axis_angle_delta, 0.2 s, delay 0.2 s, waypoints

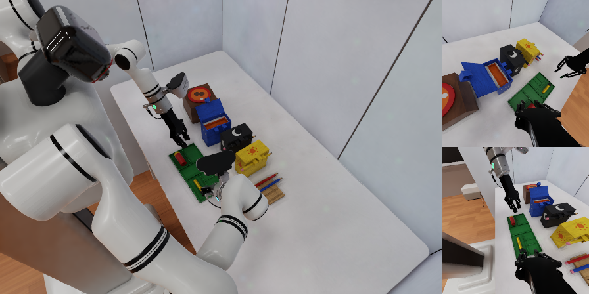R 264 -122 80, 7 59 -81, 98 -20 -7, 26. L 272 81 91, 23 -39 -89, -62 -76 17, 34. Camera 66 -501 847, 31 52 -80, 85 -52 0

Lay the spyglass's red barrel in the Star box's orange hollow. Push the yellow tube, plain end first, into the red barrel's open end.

right position: -0.8 0.8 -1.7; rotation: -0.39 -0.20 0.90 7.0; gripper: 2.8
left position: -1.4 0.5 -1.7; rotation: -0.03 -0.24 -0.97 17.1; gripper: 3.5
